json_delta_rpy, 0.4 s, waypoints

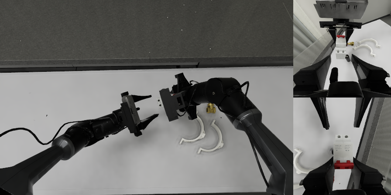R 404 -95 141, 34 32 -88, 84 31 44, 34. L 370 -11 143, 45 -85 -27, -85 -31 -43, 61. Camera 143 -10 726, 41 2 -91, 1 -100 -2

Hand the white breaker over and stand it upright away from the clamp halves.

{"right": {"position": {"x": -1.0, "y": 0.1, "z": -2.0}, "rotation": {"roll": 0.1, "pitch": 0.2, "yaw": -0.1}, "grip": 0.00}, "left": {"position": {"x": 9.5, "y": -18.0, "z": -1.5}, "rotation": {"roll": 1.1, "pitch": -0.5, "yaw": 0.4}}}
